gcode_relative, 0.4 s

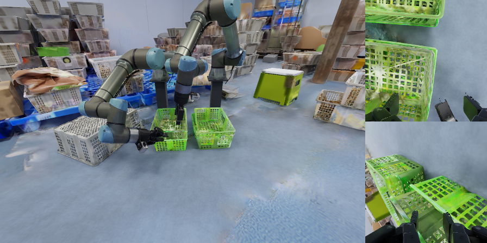R 676 -117 139, -59 66 -46, -8 -62 -78, 37. L 643 -40 234, -9 -21 -97, 98 17 -13, 87. Camera 1374 49 626, -87 -7 -48, -7 100 -3

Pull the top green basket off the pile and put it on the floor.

T1 G91 G1 X0.0 Y0.0 Z0.0 A0.0 B0.0 C0.0 S37.1
T2 G91 G1 X-6.0 Y-9.1 Z-36.7 A-0.7 B0.4 C-3.7 S87.5
